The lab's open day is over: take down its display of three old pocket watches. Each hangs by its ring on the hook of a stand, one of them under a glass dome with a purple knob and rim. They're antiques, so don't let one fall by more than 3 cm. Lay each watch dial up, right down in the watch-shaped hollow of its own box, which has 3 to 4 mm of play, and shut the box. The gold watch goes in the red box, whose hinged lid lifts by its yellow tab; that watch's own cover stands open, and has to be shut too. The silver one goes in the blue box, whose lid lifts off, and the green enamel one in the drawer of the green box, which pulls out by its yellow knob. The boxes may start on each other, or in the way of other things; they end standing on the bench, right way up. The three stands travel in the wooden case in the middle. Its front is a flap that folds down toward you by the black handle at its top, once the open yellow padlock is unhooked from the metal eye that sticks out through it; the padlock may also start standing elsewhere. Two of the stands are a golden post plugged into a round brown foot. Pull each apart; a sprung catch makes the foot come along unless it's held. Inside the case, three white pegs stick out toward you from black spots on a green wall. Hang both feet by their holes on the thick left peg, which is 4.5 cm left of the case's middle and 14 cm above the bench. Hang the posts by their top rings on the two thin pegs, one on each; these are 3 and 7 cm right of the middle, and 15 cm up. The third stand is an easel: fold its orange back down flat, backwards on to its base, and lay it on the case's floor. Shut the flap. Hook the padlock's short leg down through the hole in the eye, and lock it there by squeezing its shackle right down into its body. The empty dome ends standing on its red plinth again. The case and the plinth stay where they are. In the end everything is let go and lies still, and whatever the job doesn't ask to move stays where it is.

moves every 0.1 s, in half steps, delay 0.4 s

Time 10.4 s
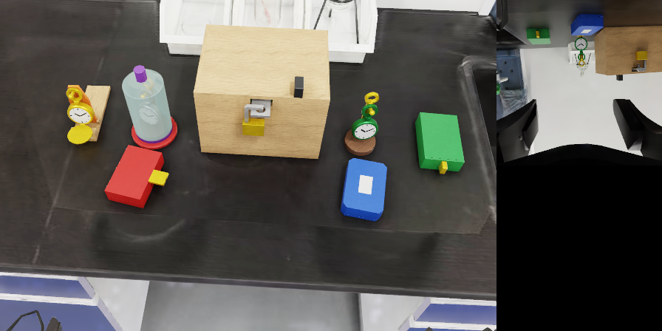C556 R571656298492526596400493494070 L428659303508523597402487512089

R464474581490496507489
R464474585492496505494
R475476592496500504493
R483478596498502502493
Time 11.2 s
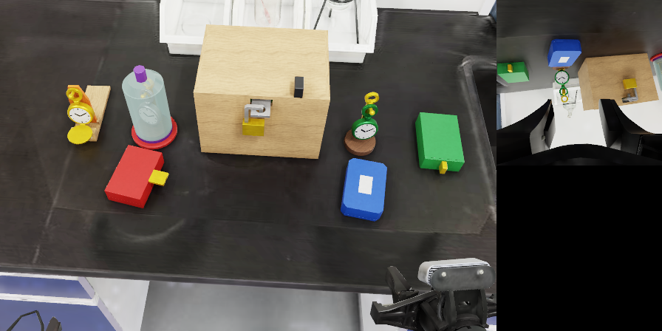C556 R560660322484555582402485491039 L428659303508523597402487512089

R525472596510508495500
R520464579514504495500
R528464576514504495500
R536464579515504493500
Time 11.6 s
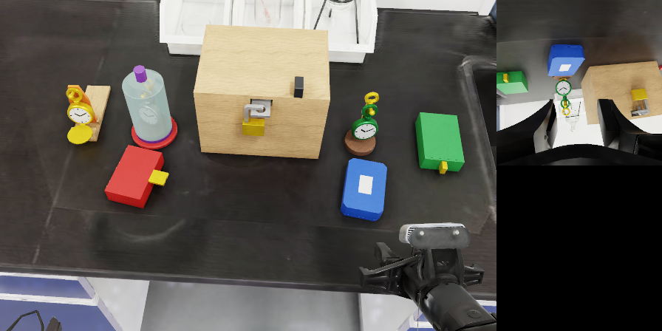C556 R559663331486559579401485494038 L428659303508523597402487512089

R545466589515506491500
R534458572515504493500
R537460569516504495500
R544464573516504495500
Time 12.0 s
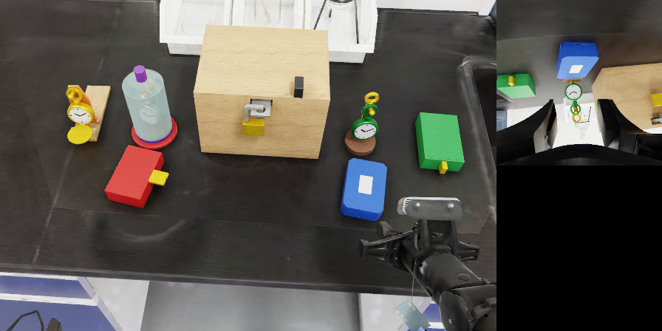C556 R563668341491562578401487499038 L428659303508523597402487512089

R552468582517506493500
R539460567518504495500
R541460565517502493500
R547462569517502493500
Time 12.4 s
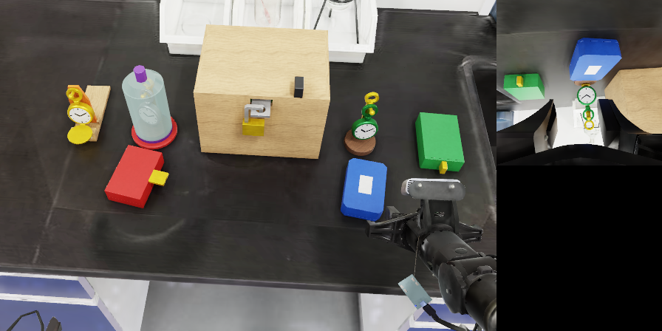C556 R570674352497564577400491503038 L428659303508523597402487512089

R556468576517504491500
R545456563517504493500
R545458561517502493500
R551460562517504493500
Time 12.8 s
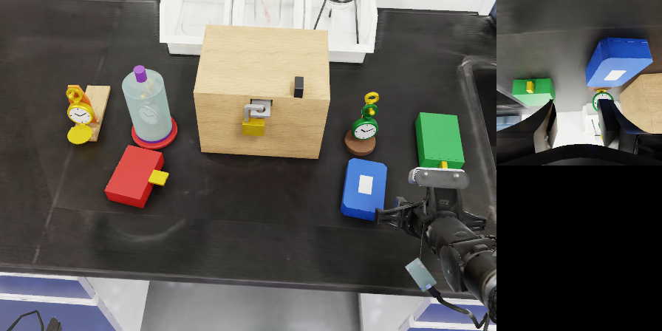C556 R577680359501565576400494506038 L428659303508523597402487512089

R559464566517506493500
R549456558517504493500
R544450553517502493500
R540444549520502494500
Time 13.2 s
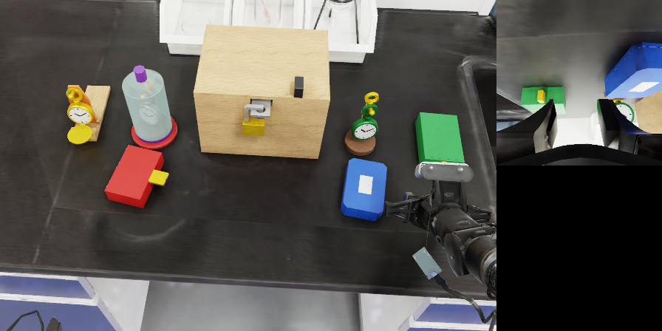C556 R584688366504566575400496509038 L428659303508523597402487512089

R538438547520502494500
R534434546520502494500
R529428544520500494500
R525424542522500494500
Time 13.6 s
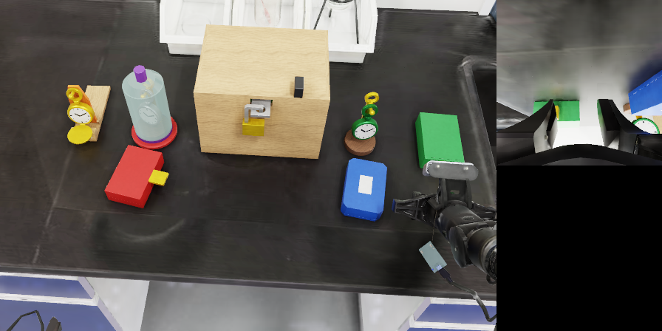C556 R591695370506568573401498511038 L428659303508523597402487512089

R525422540522500494500
R523420540521500492500
R523422538519500492500
R523426536517500493500
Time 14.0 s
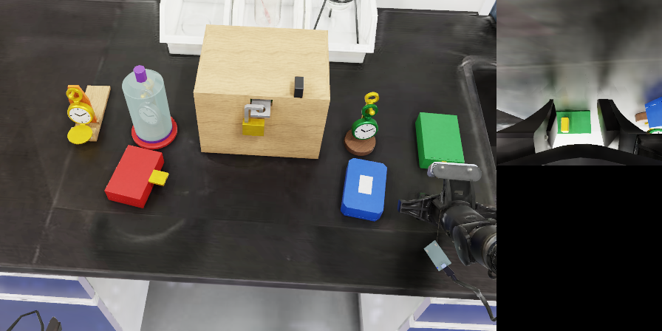C556 R594699371507568573401497512038 L428659303508523597402487512089

R521426533518502495500
R518424529516502495500
R516426525516502495500
R516426523516502495500
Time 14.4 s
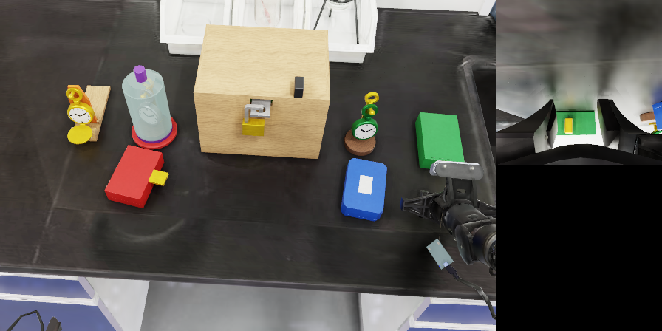C556 R596699374507567574401498512038 L428659303508523597402487512089

R516426523514500495500
R514424523514502495500
R512430521514502497500
R505440518512500497500
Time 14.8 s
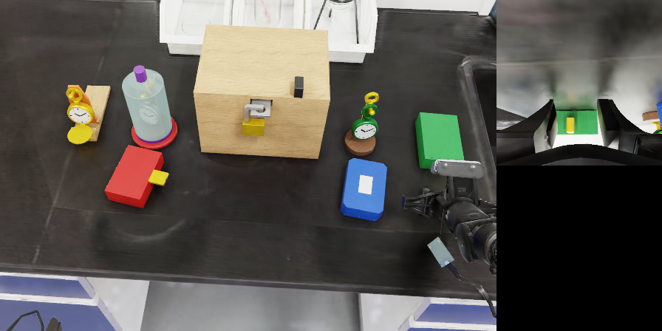C556 R596699374508566575401499511038 L428659303508523597402487512089

R503458512510500497500
R502478506
R500492502
hold
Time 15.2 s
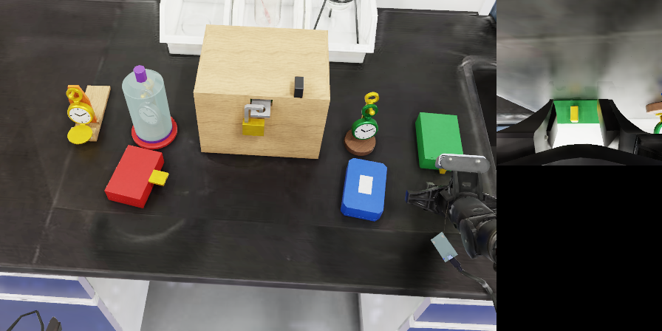C556 R598695376509564576401499512038 L428659303508523597402487512089

hold
hold
R502502506
R507504512
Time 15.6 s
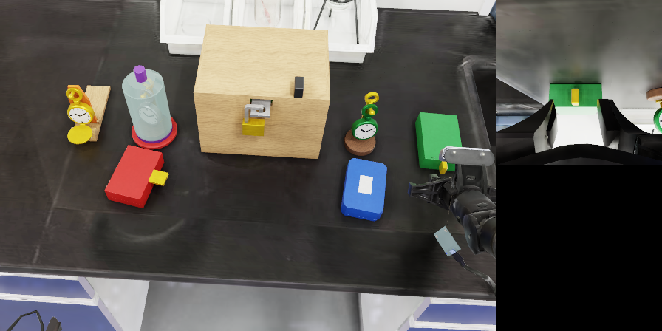C556 R598691377509561578401500512038 L428659303508523597402487512089

R511506517
R514514519
R510532527
R507544538
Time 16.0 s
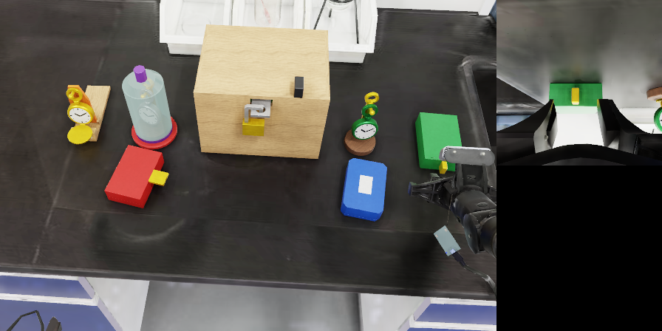C556 R598690378510560579401500512038 L428659303508523597402487512089

R505544534
R502538526
R499526514
R496518506
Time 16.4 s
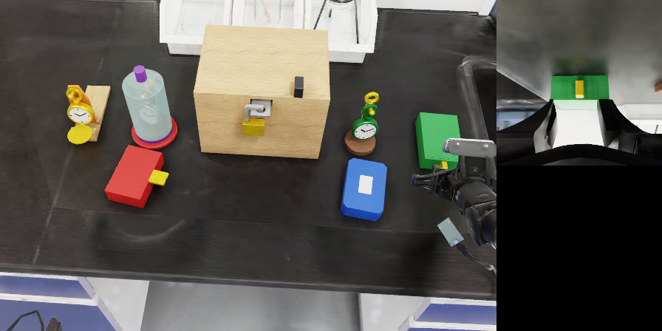C556 R601691383510560580401500513038 L428659303508523597402487512089

R496512500
R496510498
R496510498498498500492
R496510498498498500492
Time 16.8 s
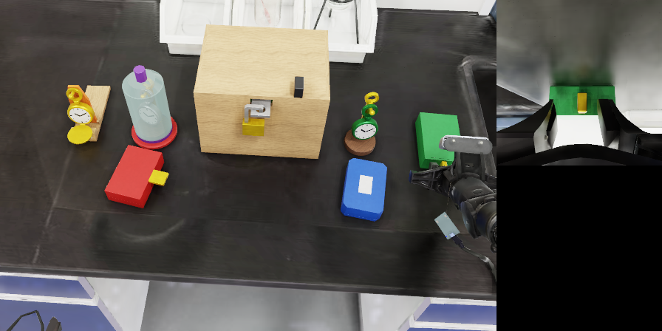C556 R601695387510560579401500513038 L428659303508523597402487512089

R496510500498498500485
R496506500498498500485
R498504500500500500485
R498500500500500500488
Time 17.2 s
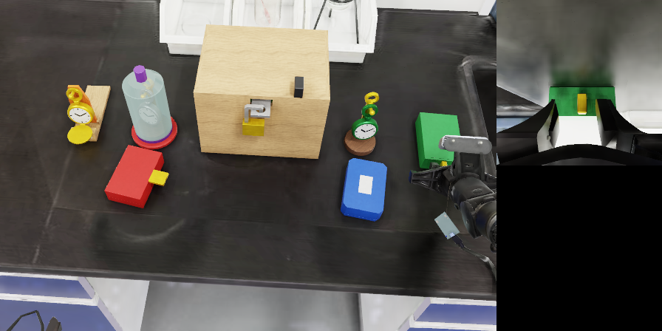C556 R601695387510561579401500513031 L428659303508523597402487512089

R498500500500500500491
R500500500500500502493
R500500500500500502495
R500500500500500502495
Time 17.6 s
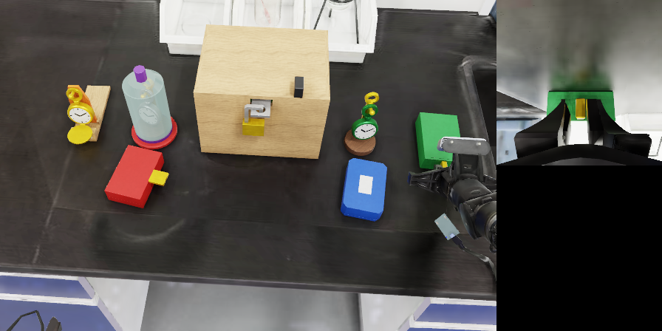C556 R601696387509561579401500512009 L428659303508523597402487512089

R500502472
R498502444
R494504420
R493504412
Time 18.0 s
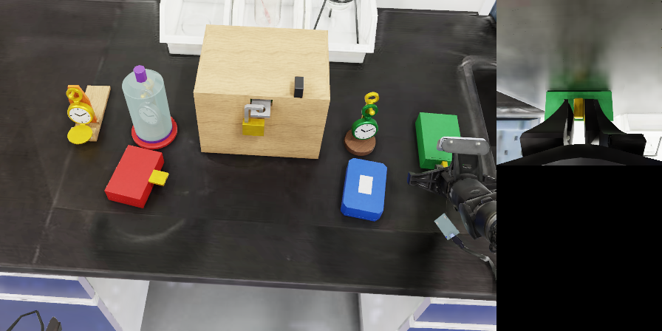C556 R601696387509561579401500512009 L428659303508523597402487512089

R495504438
R496504444500502500492
R496504446
R496504444
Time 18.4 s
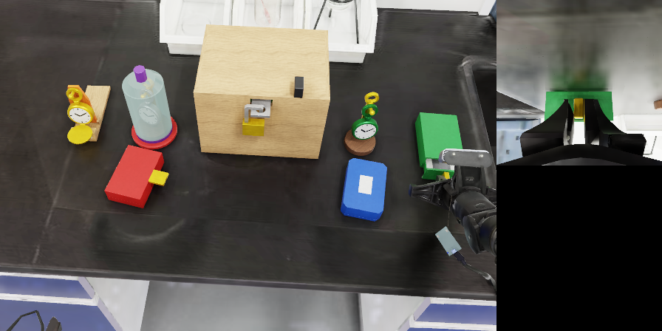C556 R600696379508561579401500511009 L428659303508523597402487512089

R497502460
R497502466
R500504470
R500504470
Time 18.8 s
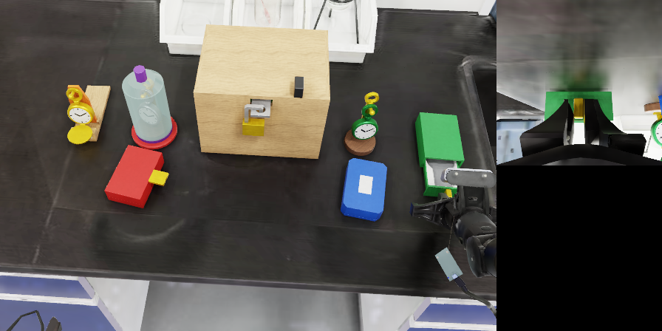C556 R599696368509561578401499511009 L428659303508523597402487512089

R500502472
R500504474
R500504476
R500502478
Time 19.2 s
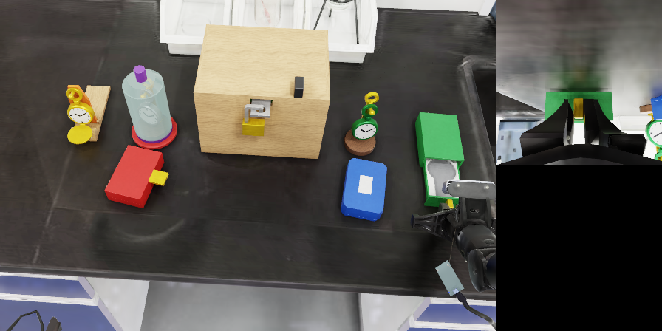C556 R598696364509561578401499511009 L428659303508523597402487512089

R500502478
R501502484
R501504490
R502504494
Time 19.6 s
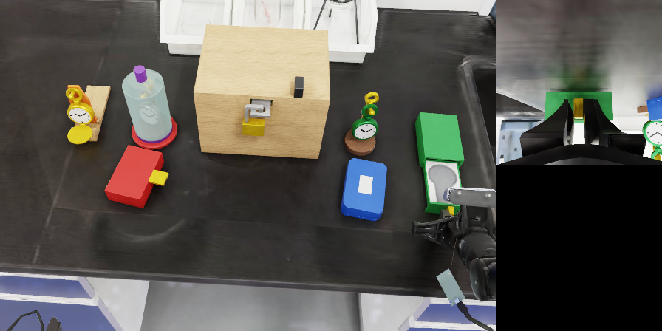C556 R598696361509562578401499511009 L428659303508523597402487512089

R502504494
R502502496
R502502496
R502502496
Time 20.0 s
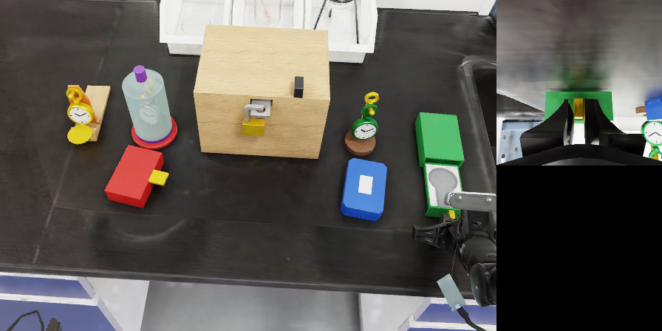C556 R597696359509562578401499511009 L428659303508523597402487512089

hold
hold
hold
hold
R500500500500502500518 L519500515494510506479
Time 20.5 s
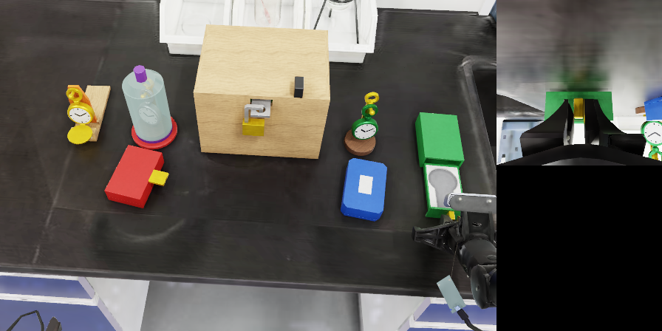C556 R597696359509561579401499511009 L428659303508523597402487512089

R502500500500502500518 L536502529489520513479
R500502500498500500513 L534498525491518511489
L521486516500512506500
R498484494 L530482524500514506478
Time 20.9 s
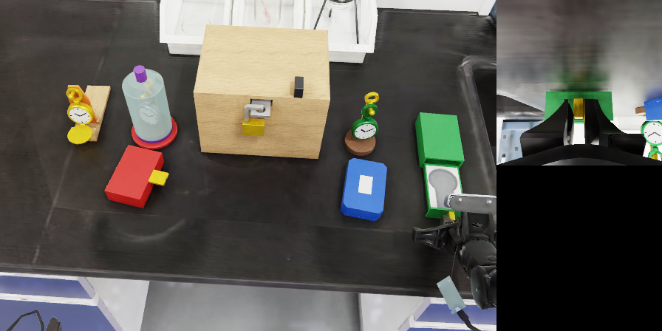C556 R598696359509561579401499512012 L429660304509524597402487513079

R497468486 L547488538495522510478
R497456482 L562492549493528515468
R494456478 L569488557495530516479
R497476482 L569478569501526512475
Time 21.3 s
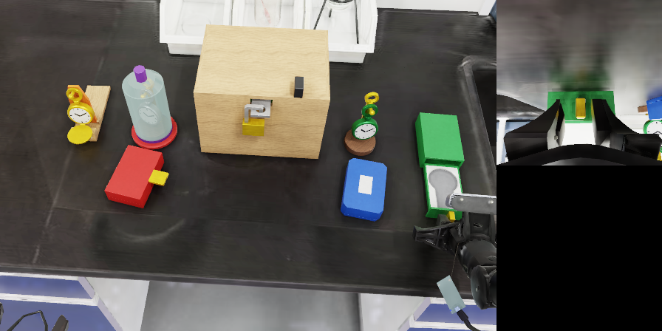C556 R598696359510561579401499513025 L433664306516533593404481523058

R497496488 L568476577503522508485
R499508492 L551470562506514502493
R499512492 L545468569508506495495
R500510494 L546472577507504491495
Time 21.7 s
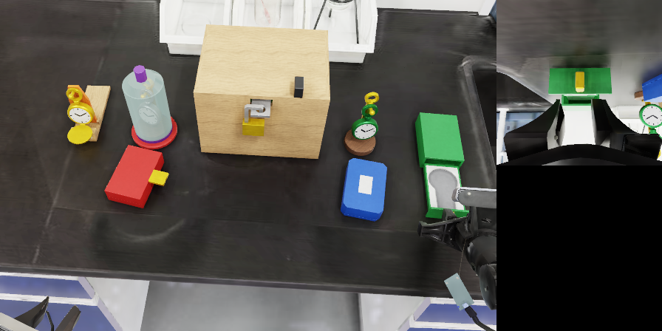C556 R598687357509559580401499512025 L442669312527545585412476540019

R500510494 L544466577509502491500
R500508496 L541468585509498487496
R500506498 L539468591509494485500
R500504498 L538470599509490481500
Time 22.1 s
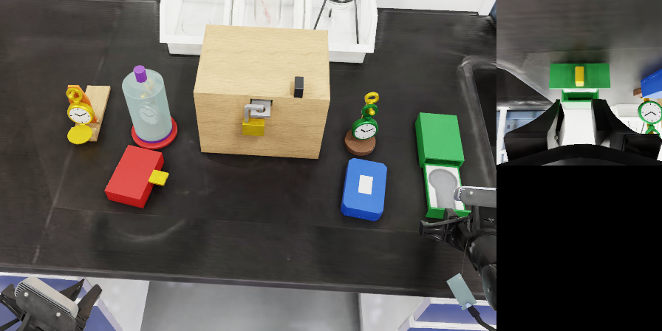C556 R597687356509560579401499512025 L449671321531550581415475547004

L536472602510488479500
L532476602512488479500
L530476602512486479500
L522466577515490481500
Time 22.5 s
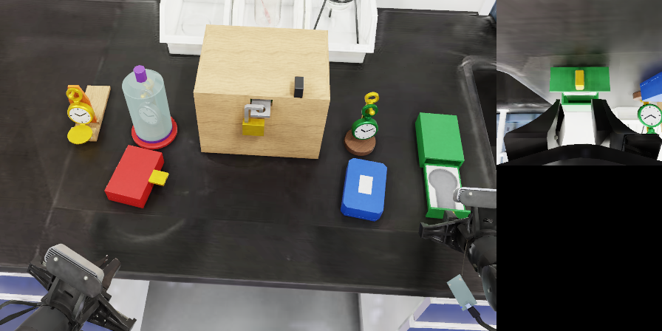C556 R597687356509561579401500512025 L454675332531552580414479547000

L518468577515488481500
L518476581515488481500
L521482593515488481500
L516468573517490483500
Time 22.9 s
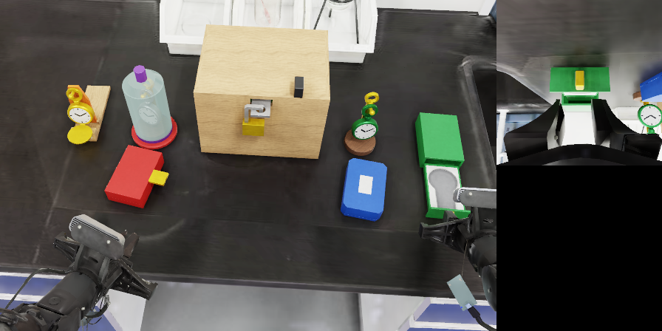C556 R597687356509561579401500512025 L458680345529552580410485542000

L514470573519488483500
L514478577519488481500
L515482585519486481500
L512468571519488483500
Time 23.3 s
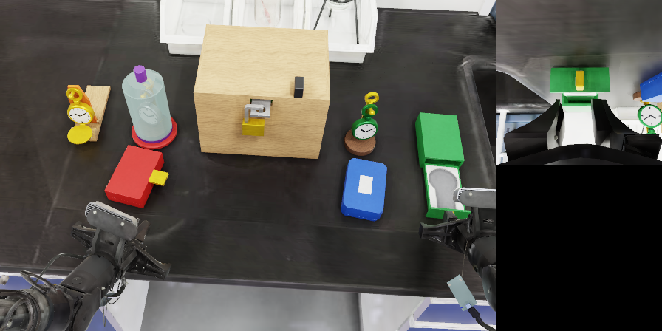C556 R597687356509561579401500512025 L461687353528552581408490538000

L511460563519490485500
L508454558519490485500
L508454558521492486500
L508448554521492486500
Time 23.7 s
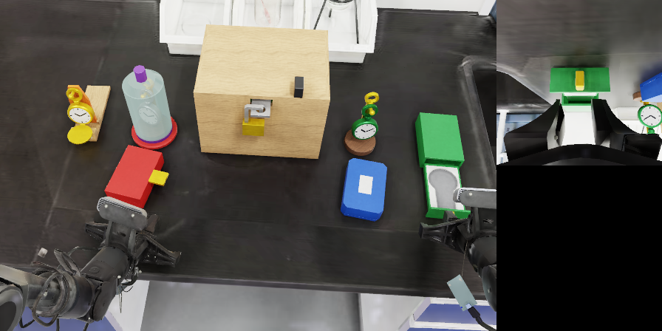C556 R597687356509561579401500512025 L462696361526552582406494533000

L506454546517492489500
L505458538513492489500
L503462534509494491500
L502468530507494491500
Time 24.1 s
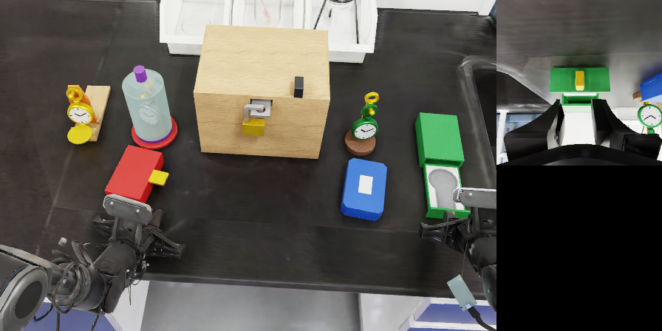C556 R597687356509561579401500512025 L463699366525548584405496531000

L502472528505494492500
L502476524505494492500
L502476520504494494500
L499476516502496496500
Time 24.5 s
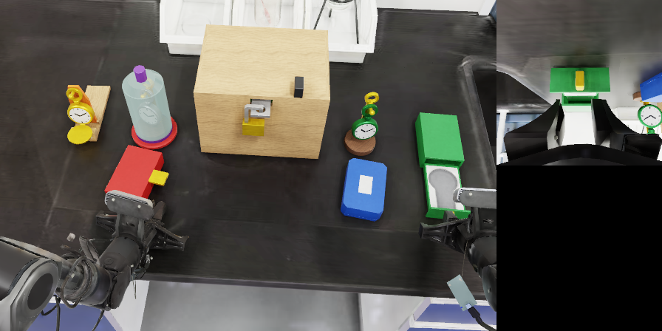C556 R597687356509561579401500512025 L463699369525544586404497529000

L499476512
L501476510
L499476510
L501476510
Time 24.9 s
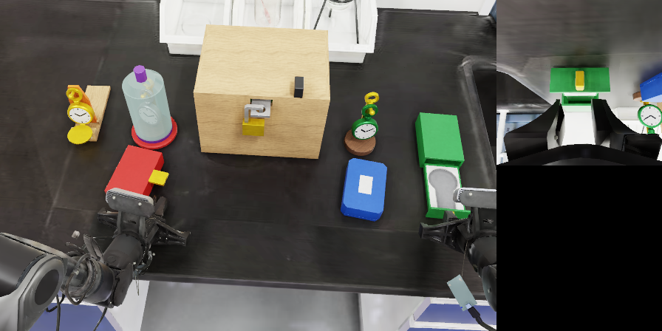C556 R597687356509561579401500512025 L463699371525541588404499528000

L501478508
L500480506
L498480506
L500482506
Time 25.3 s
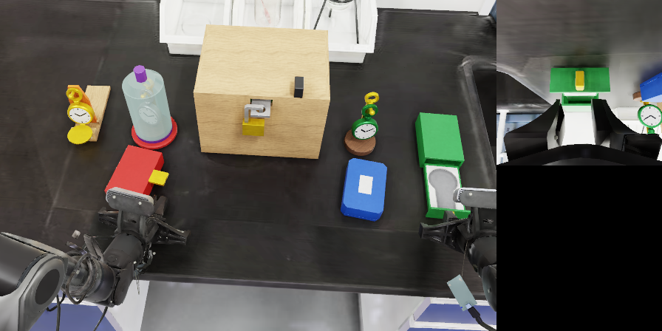C556 R597687356509561579401500512025 L463699372524542588404499527000

L500482506
L500482506
L500484506
L500486504
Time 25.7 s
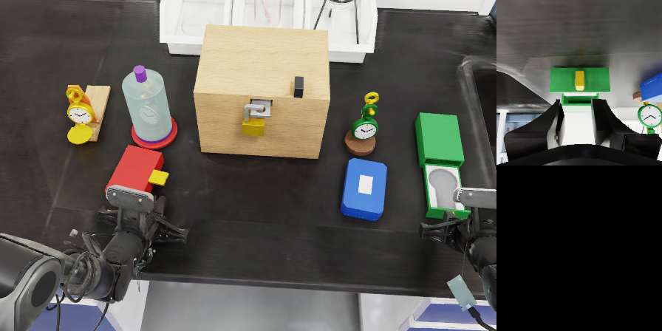C556 R597687356509561579401500512025 L463699372524544586404500527000

L502486504
L502486504
L502486504
L502488504
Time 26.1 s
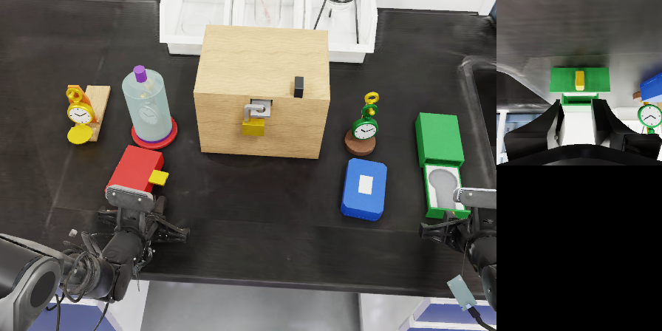C556 R597687356509561579401500512025 L463699372523545586403500526000

L502492502
L502494502
hold
hold
hold
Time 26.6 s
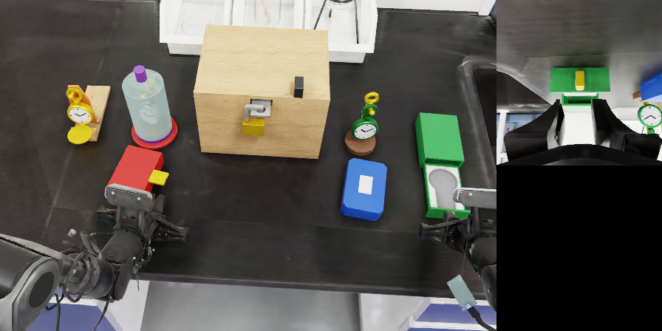C556 R597687356509561579401500512025 L463698372523543587403500526000

hold
L502498506
L503494512
L503494512
L503496510
L500500506
L500500504
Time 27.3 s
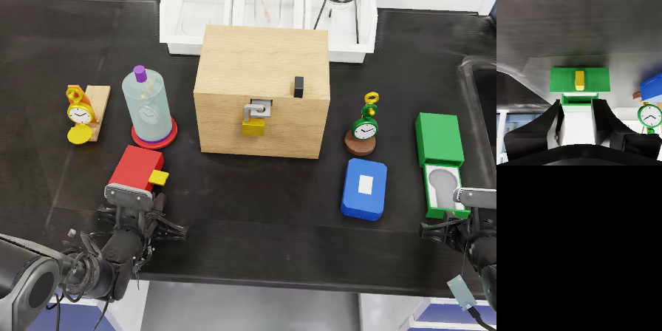C556 R597688356509561579401500512025 L463697373523543587403500526000

L500500504
hold
hold
hold
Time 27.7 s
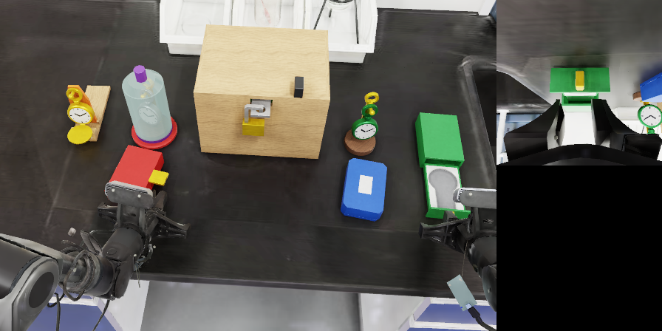C556 R597688356509561579401500512025 L463697373524542588403500526000

L503502512
L508506525
L511508533
L511516533
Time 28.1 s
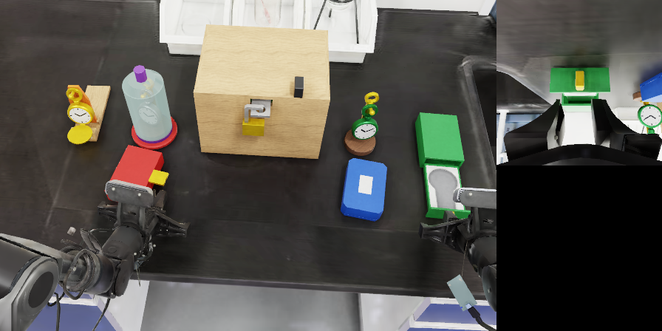C556 R597688356509561579401500512025 L463697374523543587403500526000

L506516522
L503510512
L496480504
L492456503
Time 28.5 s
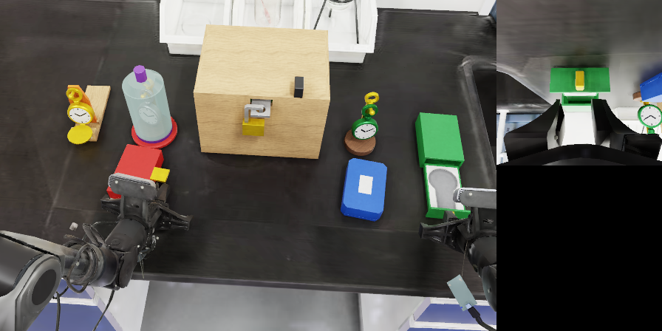C556 R597688356509561579401500512025 L465697378524542587403501526000

L482436503
L476424506
L467426509
L463432509
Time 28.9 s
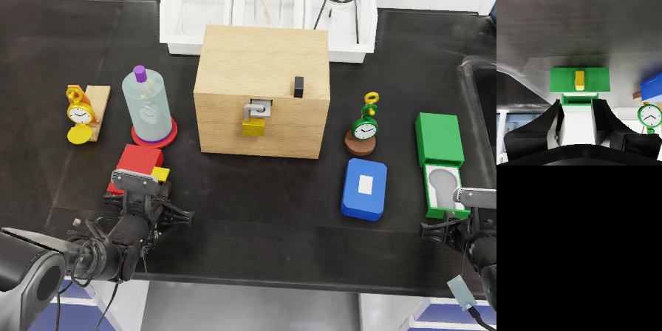C556 R597688356509561579401500512025 L464697380523544587403501525000

L455442512
L449446514
L443454516
L439460519504504500500
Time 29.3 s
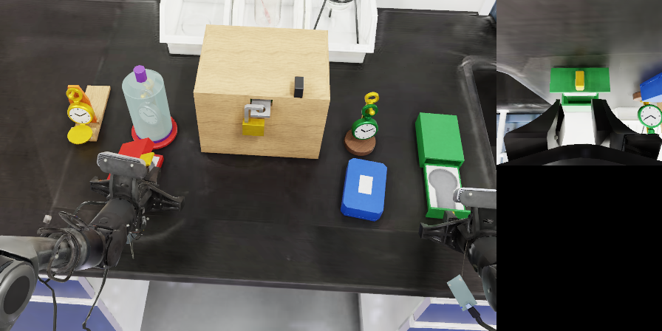C556 R597688356509561579401500512025 L459685382523544587403500525000

L435470519
L433480519
L433492519
L433502519
